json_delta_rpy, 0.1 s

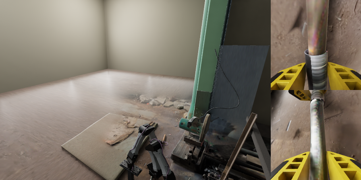R 160 34 45, 65 38 -66, 27 -93 -26, 27. L 322 84 37, 9 -18 -98, 28 -94 20, 35. Camera -830 -450 1262, 77 55 -31, 58 -81 0

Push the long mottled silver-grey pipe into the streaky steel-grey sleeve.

{"right": {"position": {"x": 0.1, "y": -0.3, "z": -0.1}, "grip": 0.13}, "left": {"grip": 0.22}}
